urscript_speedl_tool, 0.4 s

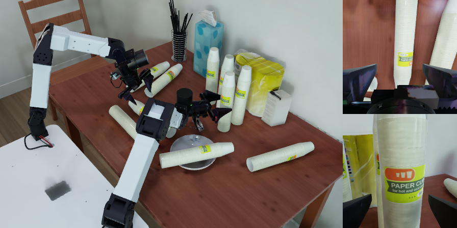R 215 858 1099, 97 0 24, 24 0 -97, 80. L -119 853 1138, 31 94 12, -68 31 -67, 79. Camera 988, 0 64 77, 100 0 0

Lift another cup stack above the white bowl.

speedl(in_tool([-0.001, 0.000, 0.001, 0.00, 0.00, 0.00]), a=5) # right
rq_move(23) # right
speedl(in_tool([0.000, 0.000, 0.000, 0.00, 0.00, 0.00]), a=5) # left
rq_move(23) # left
